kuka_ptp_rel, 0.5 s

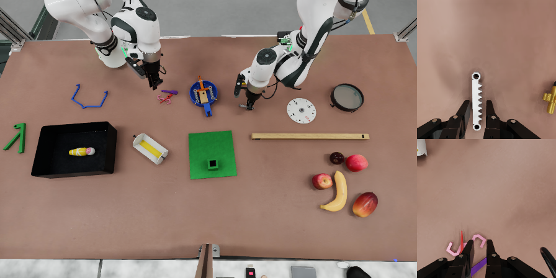R joints 24 -11 30 -162 -19 149 117, 241 -266 104, 17 -20 -96, -71 -70 1, 20. L joints -34 15 -8 -149 15 165 48, 309 222 13, 2 -1 -100, -97 24 -2, 25. Camera 819 26 939, -33 -2 -94, 0 100 -2

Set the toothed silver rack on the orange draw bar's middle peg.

R: PTP_REL {A1 -0.19, A2 0.26, A3 0.08, A4 0.18, A5 -0.43, A6 0.05, A7 0.07}
R: GRIP(21.1)
L: PTP_REL {A1 0.00, A2 -0.08, A3 -0.04, A4 0.03, A5 0.00, A6 -0.03, A7 0.00}
L: GRIP(0.5)
